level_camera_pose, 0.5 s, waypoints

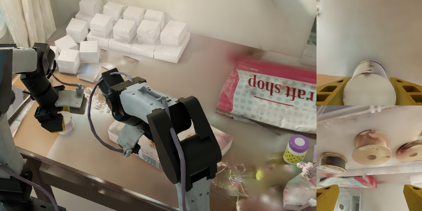R 0 952 730, 42 81 40, -70 1 71, 82. L -264 1016 790, 30 95 -5, -8 -2 -100, 48. Camera 1052, 0 77 64, 100 0 0
R500738433542581540430501571082 L434754448530595495492498400048

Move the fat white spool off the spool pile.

R500751432542581540430501571081 L434754448530595495492498400033
